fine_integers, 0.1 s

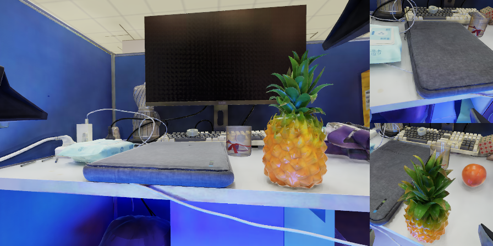R 216 -243 209, 89 26 -37, 28 -96 0, 88. L 238 212 118, 88 -40 -25, -38 -91 13, 88. Camera -34 -21 115, 100 0 -2, 0 -100 -1
21605,-24257,20901,-24468,-3448,-16678,8780,23843,21221,11772,22168,-3290,16722,8780

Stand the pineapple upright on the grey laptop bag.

25007,-23087,21674,-24243,-3415,-16934,8780,23843,21220,11773,22168,-3290,16722,8780
